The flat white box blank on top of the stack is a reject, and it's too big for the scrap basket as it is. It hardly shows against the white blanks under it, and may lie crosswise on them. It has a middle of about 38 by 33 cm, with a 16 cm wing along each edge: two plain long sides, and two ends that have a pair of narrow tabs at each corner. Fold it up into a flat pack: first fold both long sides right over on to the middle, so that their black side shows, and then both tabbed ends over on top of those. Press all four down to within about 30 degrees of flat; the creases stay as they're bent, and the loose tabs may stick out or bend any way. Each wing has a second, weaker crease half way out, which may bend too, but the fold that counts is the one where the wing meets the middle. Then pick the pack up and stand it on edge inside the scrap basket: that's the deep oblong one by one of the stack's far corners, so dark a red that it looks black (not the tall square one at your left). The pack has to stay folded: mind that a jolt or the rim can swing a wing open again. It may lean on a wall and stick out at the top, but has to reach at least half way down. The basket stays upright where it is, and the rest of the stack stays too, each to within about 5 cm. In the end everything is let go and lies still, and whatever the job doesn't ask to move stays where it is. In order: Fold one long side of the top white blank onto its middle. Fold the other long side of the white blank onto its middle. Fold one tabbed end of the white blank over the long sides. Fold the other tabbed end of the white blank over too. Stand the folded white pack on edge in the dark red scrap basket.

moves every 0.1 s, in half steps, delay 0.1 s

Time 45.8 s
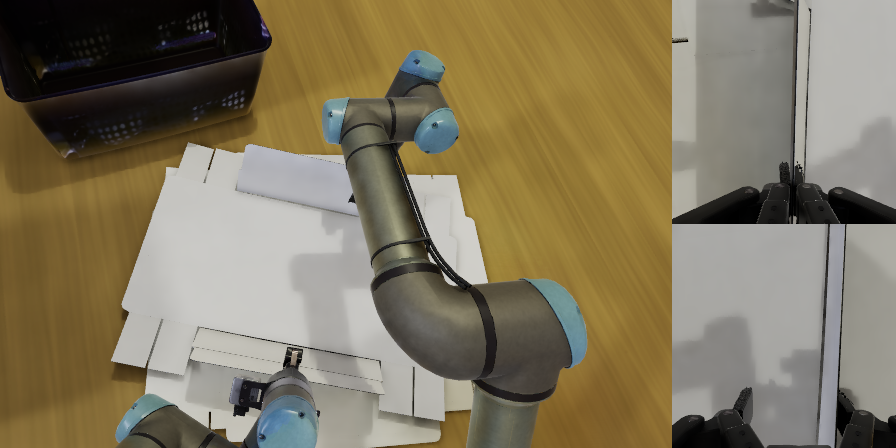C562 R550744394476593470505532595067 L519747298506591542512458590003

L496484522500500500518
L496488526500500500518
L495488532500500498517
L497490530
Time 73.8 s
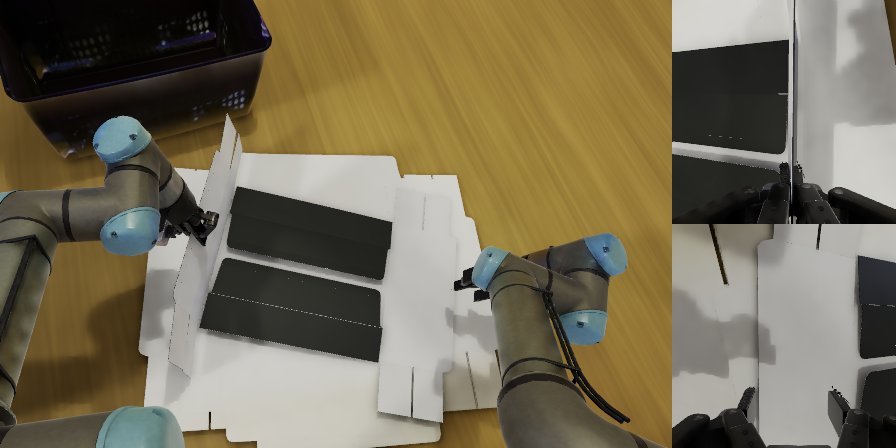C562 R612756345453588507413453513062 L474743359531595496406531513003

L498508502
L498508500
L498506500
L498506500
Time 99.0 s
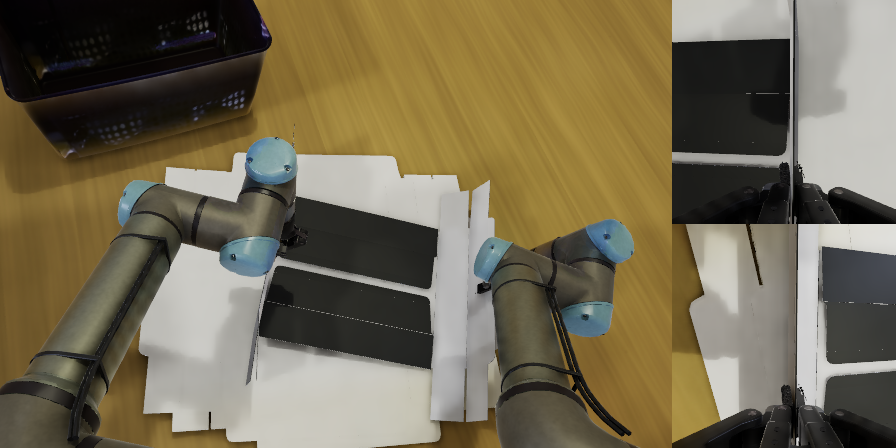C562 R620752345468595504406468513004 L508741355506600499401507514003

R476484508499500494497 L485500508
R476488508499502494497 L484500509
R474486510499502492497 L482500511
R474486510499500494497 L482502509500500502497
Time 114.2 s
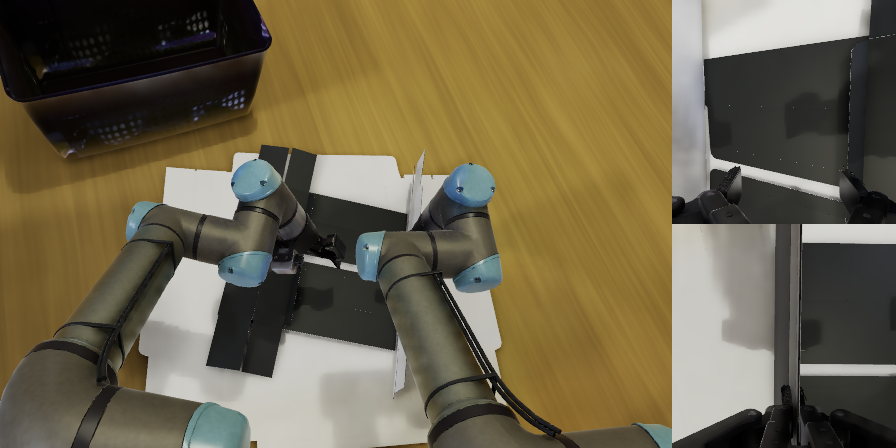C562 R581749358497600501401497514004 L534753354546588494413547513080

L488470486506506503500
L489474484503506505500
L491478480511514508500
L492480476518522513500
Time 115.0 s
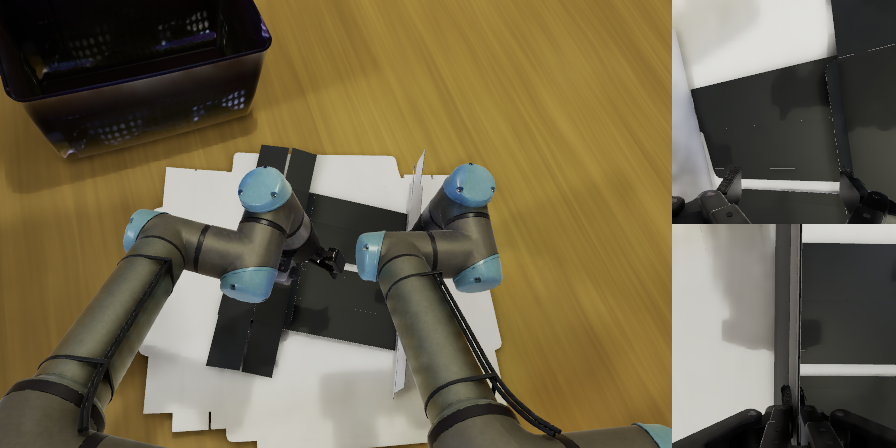C562 R581749358497600501401497514004 L531746347535594500413532537080

L496490473525530518500
L496490473525532518500
L498490473525530518500
L496490473525532520500
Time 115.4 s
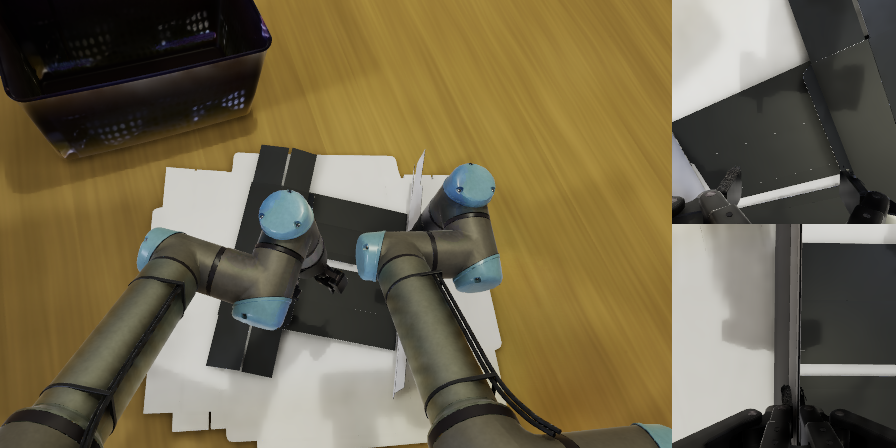C562 R581749358497600501401497514004 L531745343525596508418517555080

L498490473527532519500
L496488473525532518500
L498488473525530518500
L496488473525530520500
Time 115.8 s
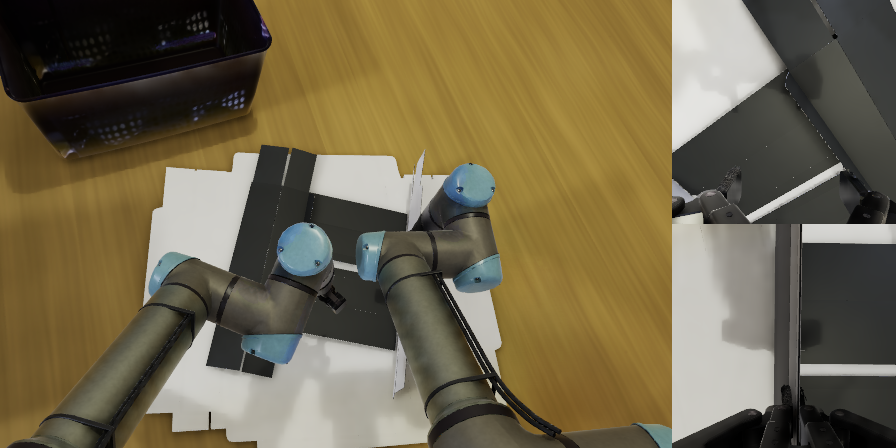C562 R581749358497600501401497514004 L530743338515597521432495573080

L498490473527530519500
L496490473525532518500
L498490473525532518500
R500494500 L498490473525532520500
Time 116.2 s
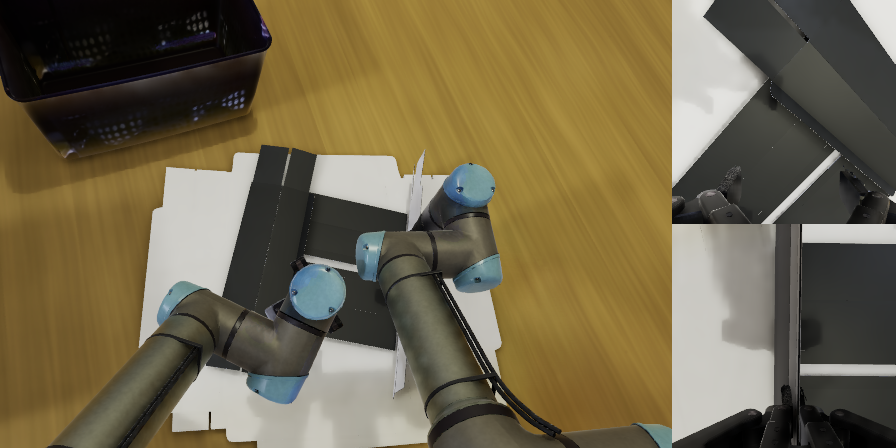C562 R581749358497600501401497514004 L530742333510594533447477582080

R500488500 L498488473525530518500
R500476500 L498490475523528518500
R502468500 L498490477522526516500
R502470500 L499492482518520513500
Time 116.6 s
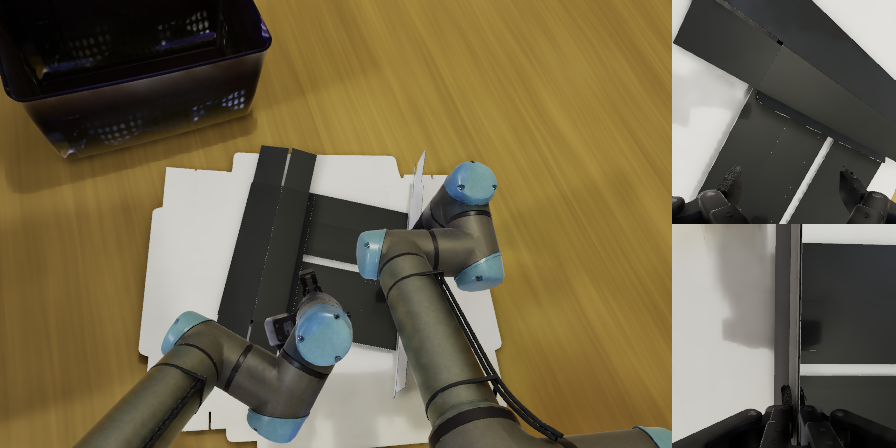C562 R581746358497600500401497514004 L530740328506588547470457585080

R502472500 L497492483514518511500
R502470502 L498494486514518511500
R502464502 L498494486514518511500
R502470500 L498494488513514508500
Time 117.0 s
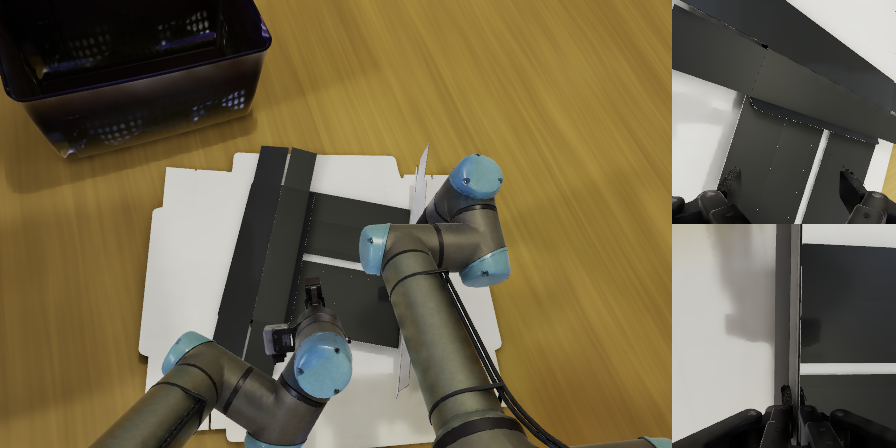C562 R581742358497600500401497513004 L530740326506584553481448584080

R502470500 L498492488511514508505
R502470500 L498492486512516510505
R500464502 L499492484514518513500
R500472500 L498496488512514510500
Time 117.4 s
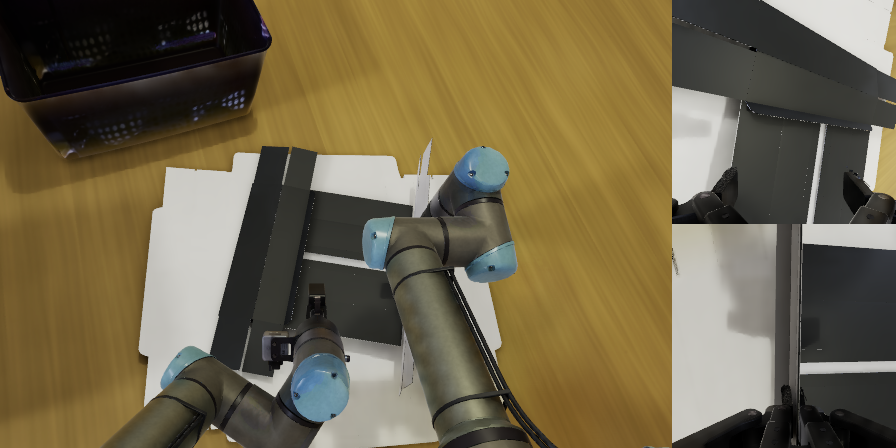C562 R581736358497600500401497513004 L530739323507580560494440580085

R498470502 L498500489513514508500
R498470502 L500506490513516508500
R495464503 L498512486514518513500
R496472501 L500510490510514510500
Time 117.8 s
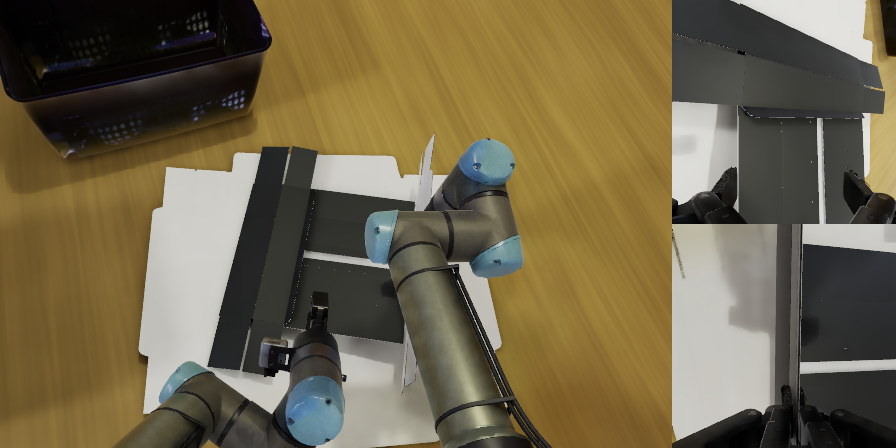C562 R581731358497600500401497513004 L530739321509575566506434575085

R494474501 L497518491509508506500
R496474501 L499524494506502501500
R494472501 L499530492506500499500
R496474501 L499526494
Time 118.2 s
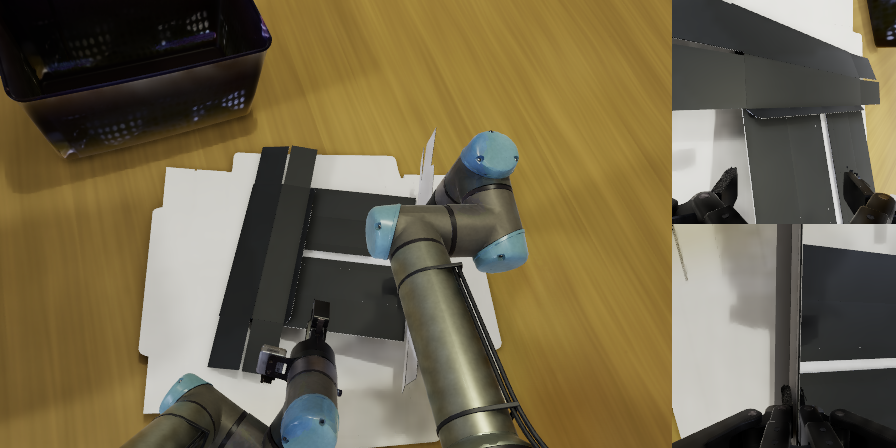C562 R580727358497600500401497513004 L530742320510572569510430571085

R496478501 L497524493504500499500
R498486502 L498514498
R498488502 L498514498
R498488502 L498514498502500500500
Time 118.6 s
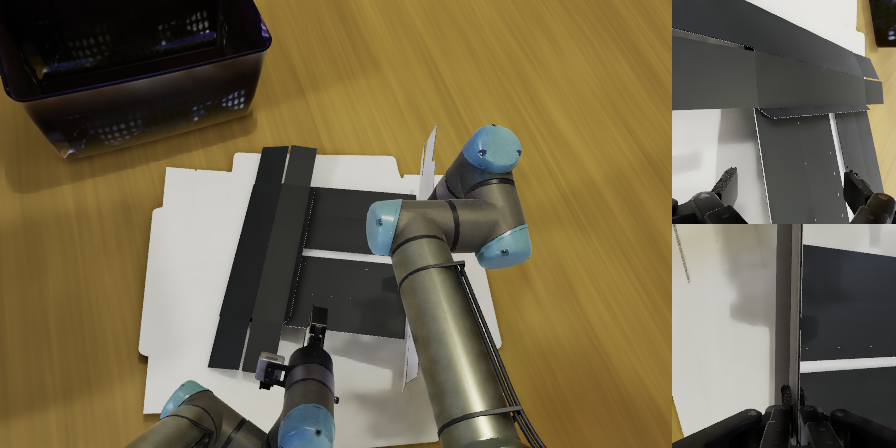C562 R579724358497600500401497513004 L530746319510570570509429570085

R498486502 L498516498
R498488502 L498516498
R498490500 L498514498502500500500
R498490500 L498514498
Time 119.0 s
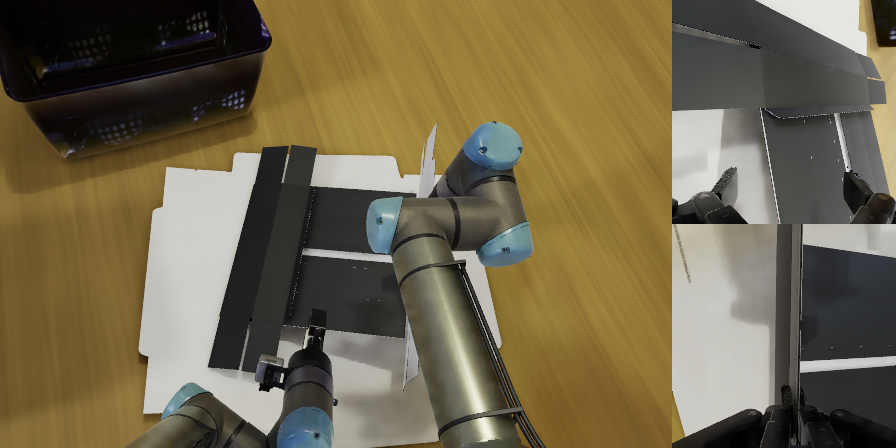C562 R579722358497600500401497513004 L530749319510569571509428569085

R498490500 L498512498
R498490502 L498510500502500500500
R498490502 L498508498
R498492502 L498508498
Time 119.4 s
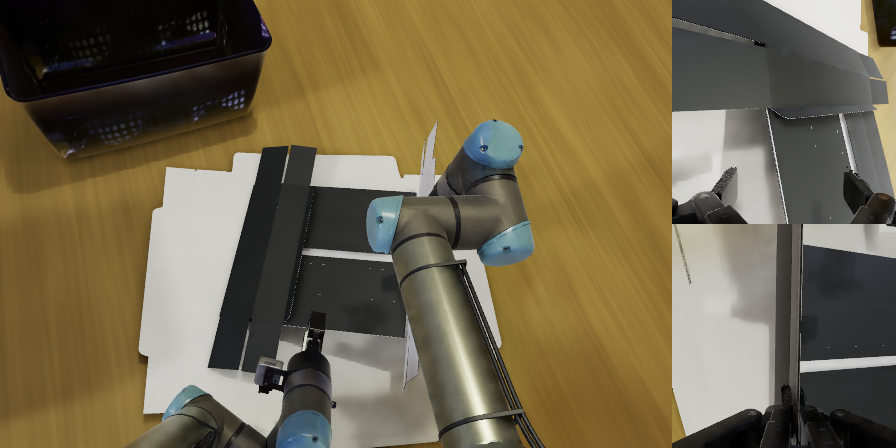C562 R578721358497600500401497513004 L530751319511568572509427568085

R498492500 L500508498
R500494500 L498508500
R500492502 L498506500
R500494502 L498506500502500500500
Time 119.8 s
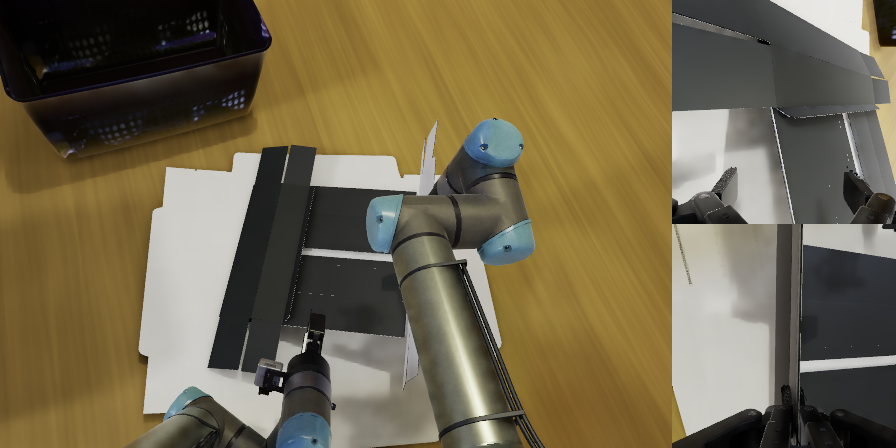C562 R578720358497600500401497514004 L530752319510568572509427568085

R500494502 L498506500
R500496500 L498506498
R498494500 L498504498
R498494500 L498506498
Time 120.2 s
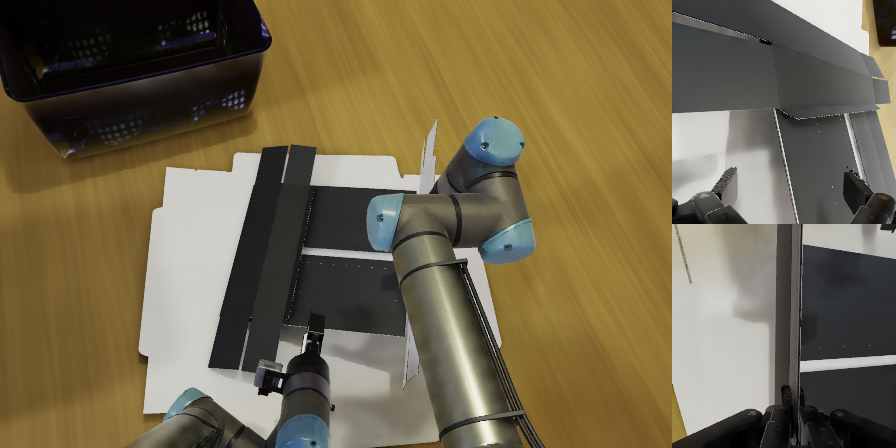C562 R578720358497600500401497513004 L530753319511568573509426567085

R498494500 L498506500
R500494500 L498506500
R500494502 L500506500502500500500
R500494502 L500506500
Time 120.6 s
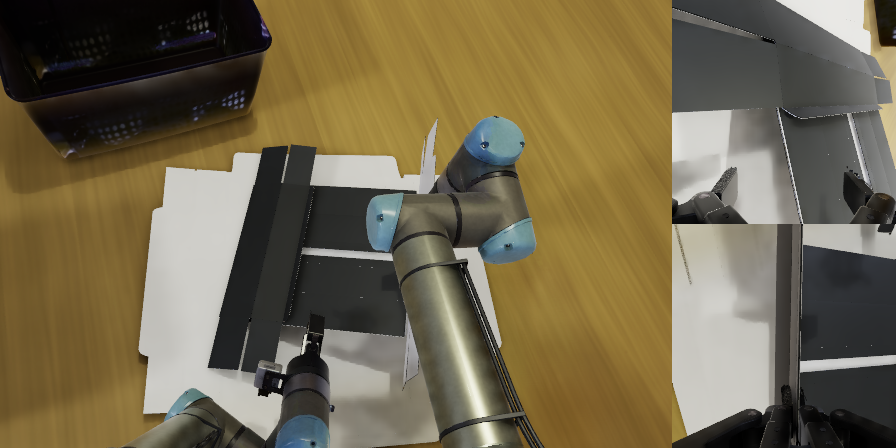C562 R578719358497600500401497514004 L530754319511567573509426567085

L498504498
hold
hold
hold
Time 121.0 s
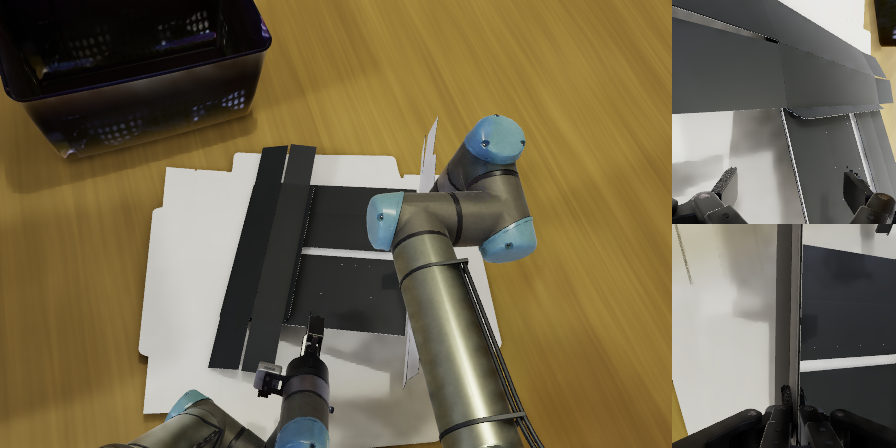C562 R578719358497600501401497513004 L530755318510567573509426567085

hold
L500506510504500501500
L503512521506500499500
L504520527506500499500
L504520527504500499500
L504518527504500499500
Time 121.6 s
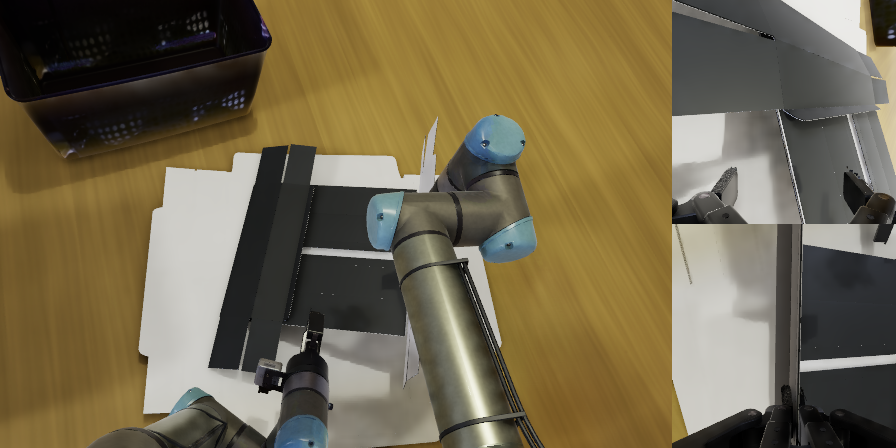C562 R578719358497600501401497514003 L530757322511564576509423564085

L503516529506500499500
L503516529506500499500
L504514525
L504510527502500500500
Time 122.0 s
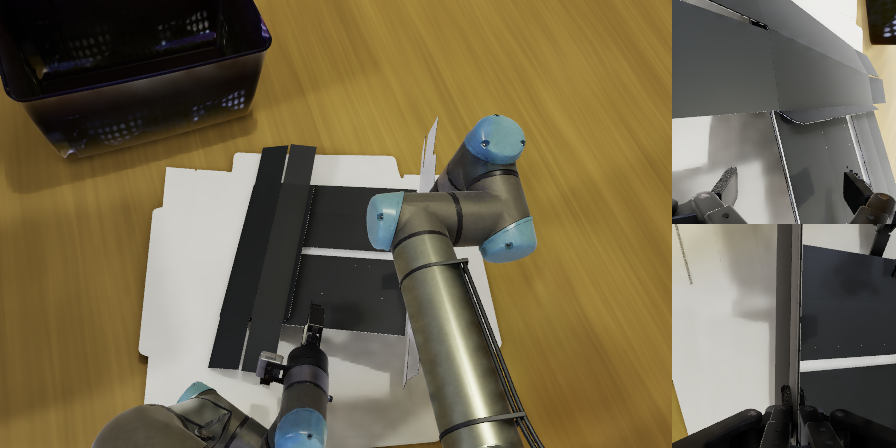C562 R578719358497600501401497514004 L531760327511562578509421561085

L505506529502500500500
L505504533504500499500
L502502523
L502502523
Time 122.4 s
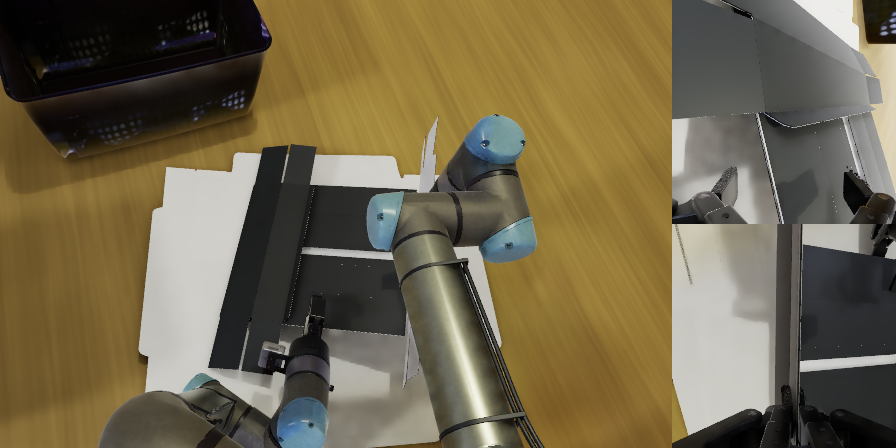C562 R578719358497600501401497514003 L531760333512560579508420559085

L504504525502500500500
L505504533
L504504525
R500502500 L504502525502500500500
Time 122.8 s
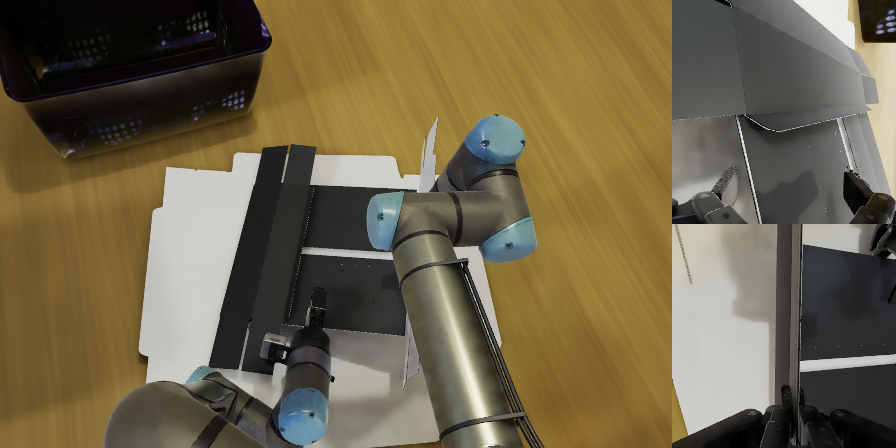C562 R578719358497600501401497514003 L532760337511559580508419558085

R500504500 L504504525
R502506500 L505502533504500499500
R502508498 L502502525
R505518497 L502502512
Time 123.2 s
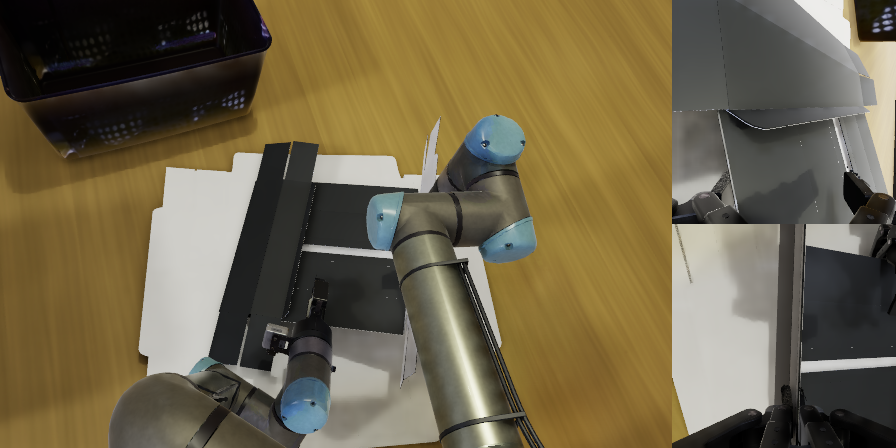C562 R578719358497600501401497514004 L533761341512558581508418557085

R507528497
R509536497
R507528497
R507528497
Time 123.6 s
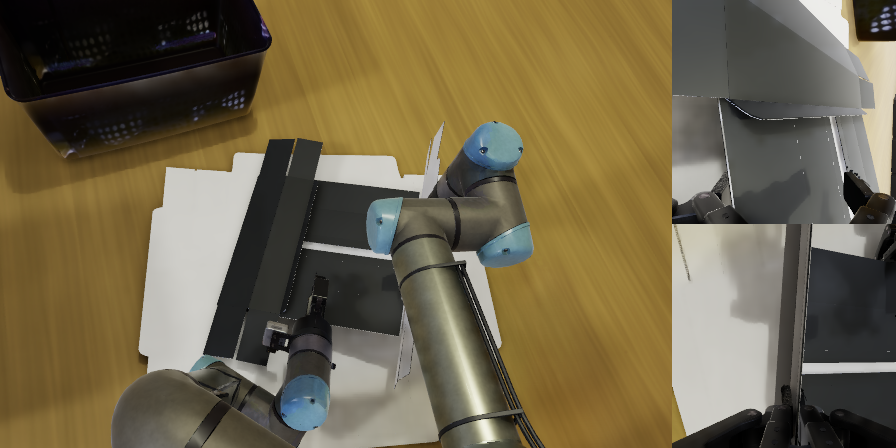C562 R579723358497600501401497514004 L533761342512557581508418557085

R507530497
R509538497
R507536497
R506536499
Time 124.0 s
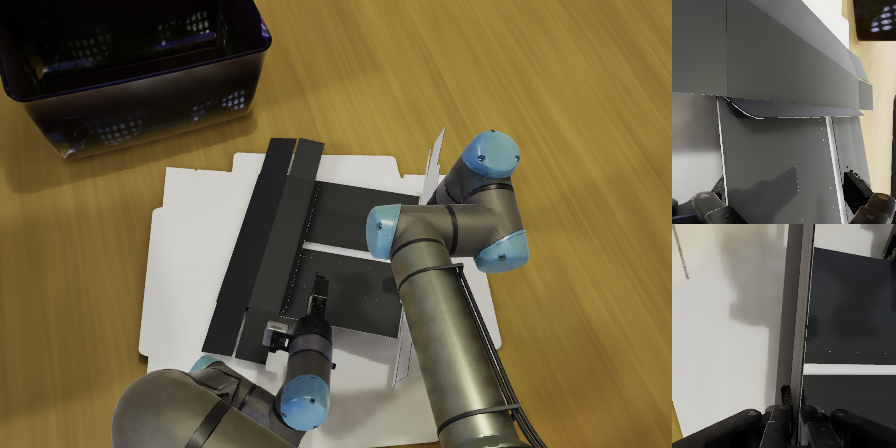C562 R580728358497600501401497514004 L533761342512557581508418557085

R506532501496500501497
R506530503494500501497
R506526503494500501497
R504520501
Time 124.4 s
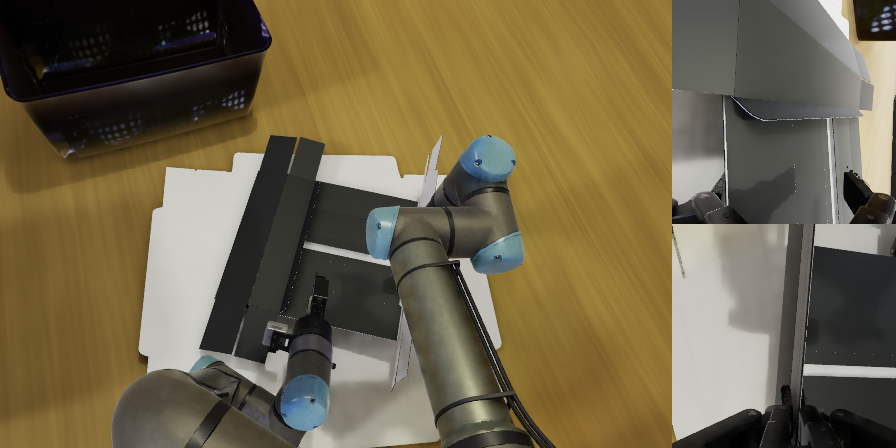C562 R581732359496600499401497514004 L533761342512557581508418557085

R504516503496500501497
R503516505494500501497
R503518505492500501497
R504516503494500501497
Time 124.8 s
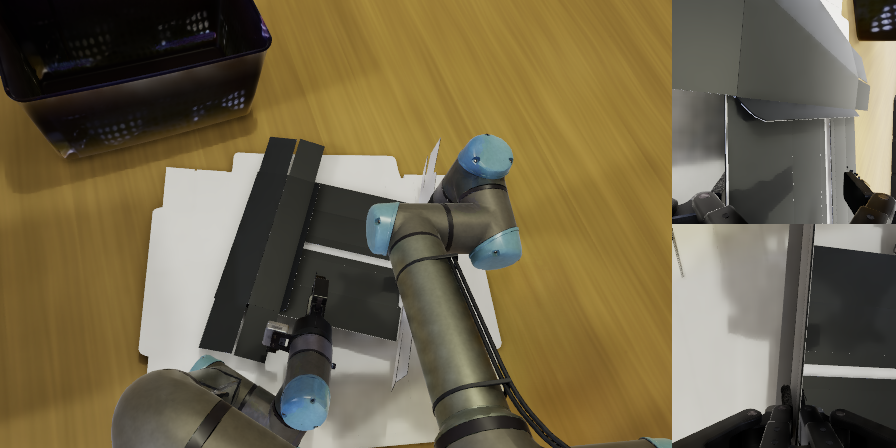C562 R582735359496600496401497514004 L533761342512557581508418557085

R504514503
R504514503496500501497
R504512503
R504510503494500499497
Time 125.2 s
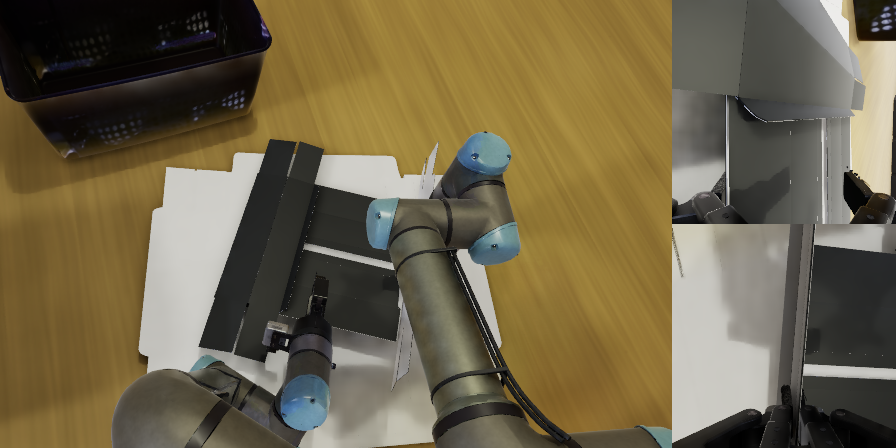C562 R582737360496600493401496514004 L533761342512557581508418557085

R502510502
R502510502
R500510502498500502497
R502510502
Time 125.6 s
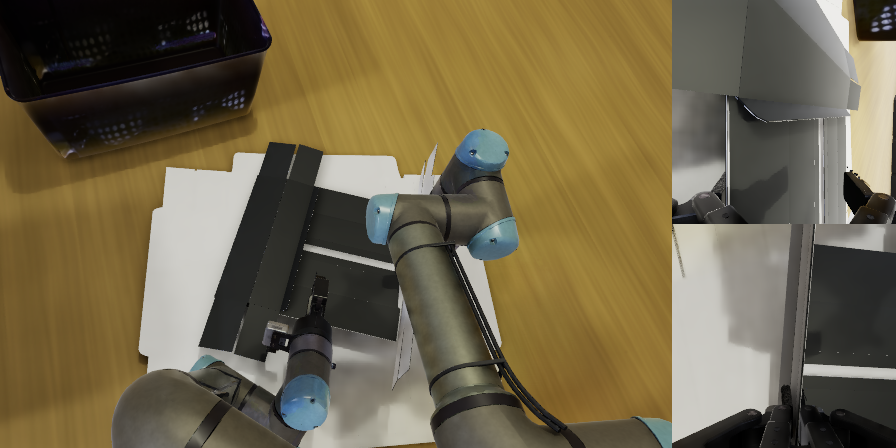C562 R582738360496600492401497514004 L533761342512557581508418557085

R502510502496500501497
R502508500
R502508500
R502508500496500501497
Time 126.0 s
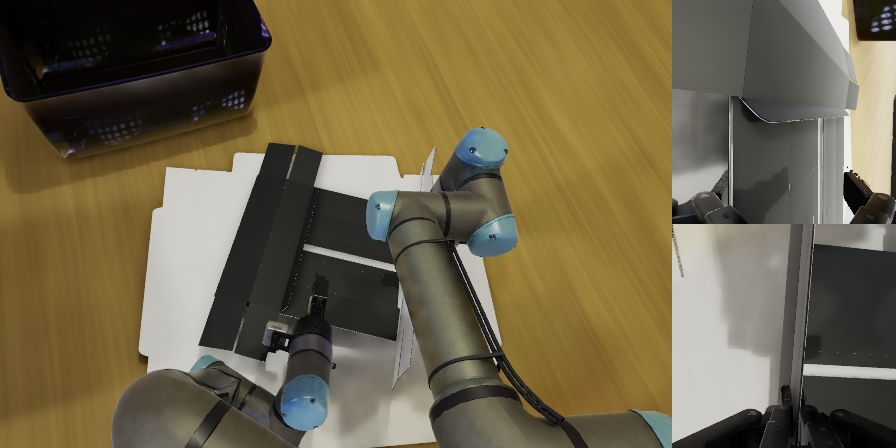C562 R582739361495599490401497514004 L533761342512557581508418557085

R502510500
R502508500
R502508500
R502510500496500499497
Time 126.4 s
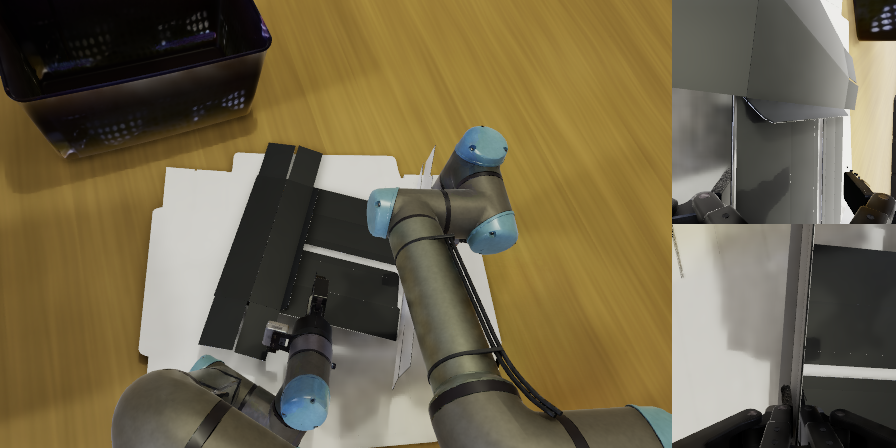C562 R583740361495599489401497514004 L533761342512557581508418557085

R502510502
R502508500
R500506500
hold
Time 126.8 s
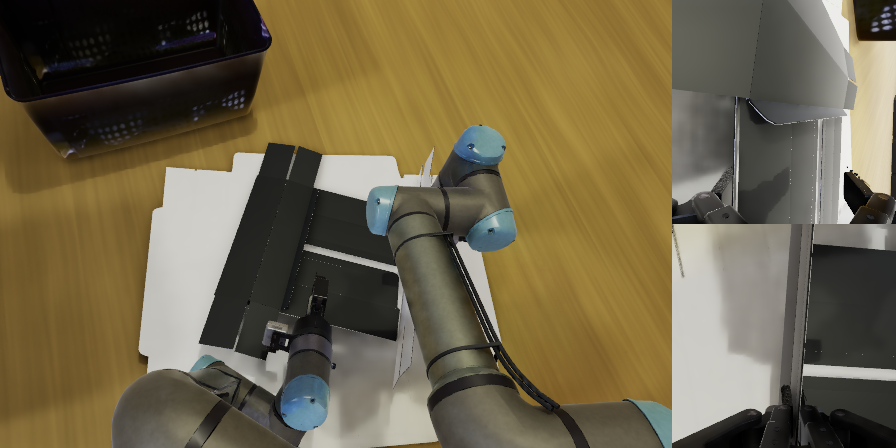C562 R583741362495599487401497514004 L533761342512557581508418557085

R500504500
R500504500
hold
hold
hold
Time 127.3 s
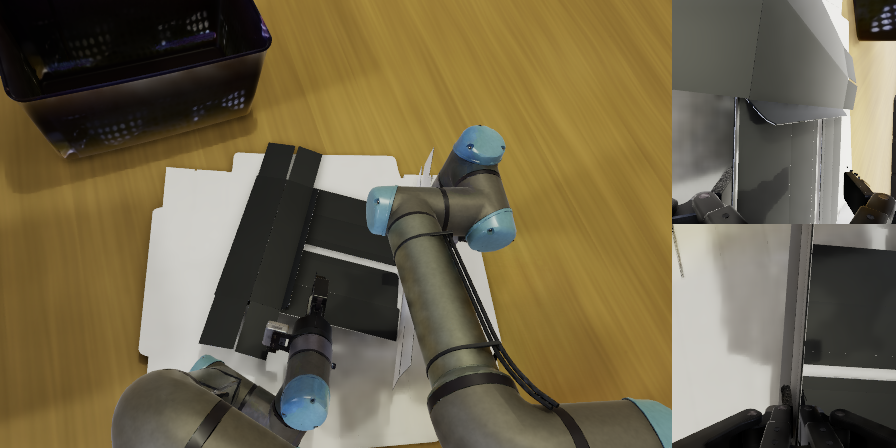C562 R583741362495599487401497514004 L533761342512557581508418557085

R498500500500504502517
R494500501499508504517
R489498502501512506537
R489498504501512506525
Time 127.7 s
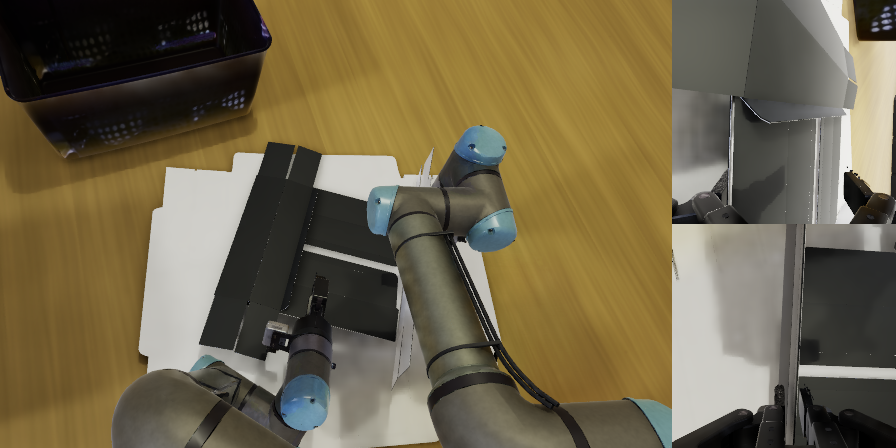C562 R582741362493599487402495518020 L533761342512557581508418557085

R483500507503508509540
R476500510502504511534
R471502515502502512526
R471502513502502512516
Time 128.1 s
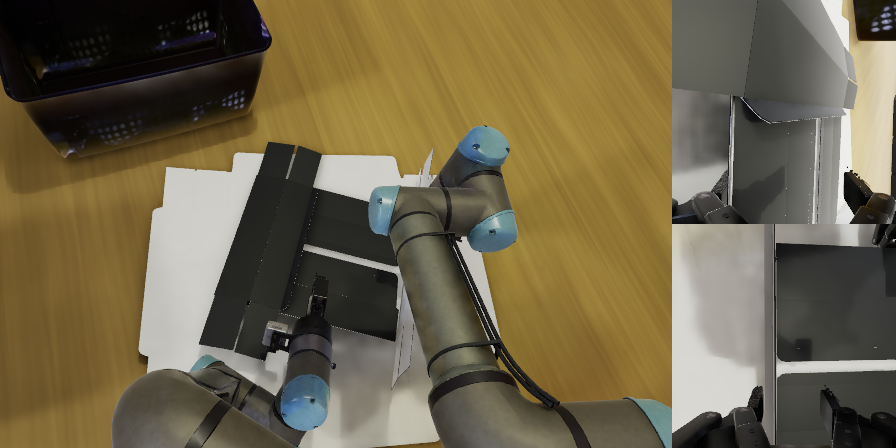C562 R578742363486598489403489522063 L533761342512557581508418557085

R473502516504502515522
R473502516504502515519
R473506516503502517519
R475504514502502512508
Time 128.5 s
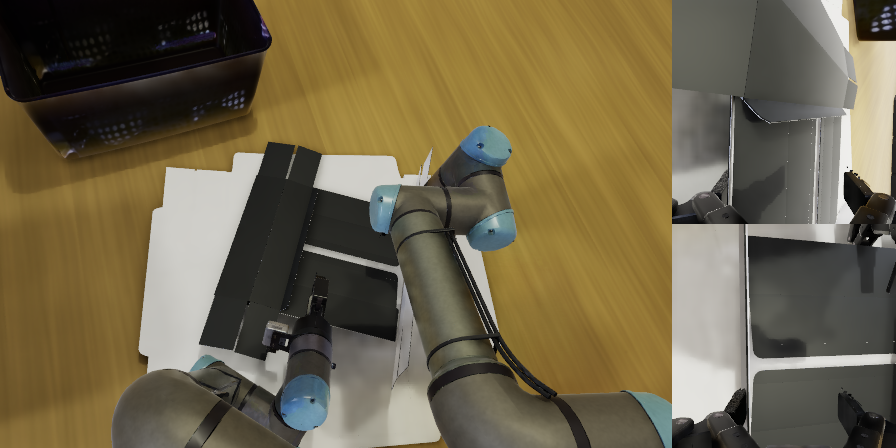C562 R573742366478597491405480523081 L533761342512557581508418557085

R477506514503502517500
R477510514505502521500
R481508515505502521500
R482514511503502519500
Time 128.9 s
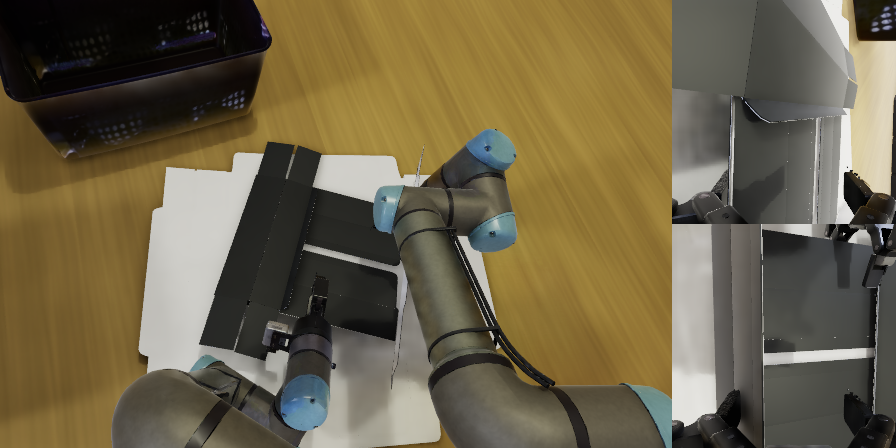C562 R568743369465593494409467524085 L533761342512557581508418557085

R480516511503502517500
R482514509504502513500
R483514505502502511500
R481516505502502511500
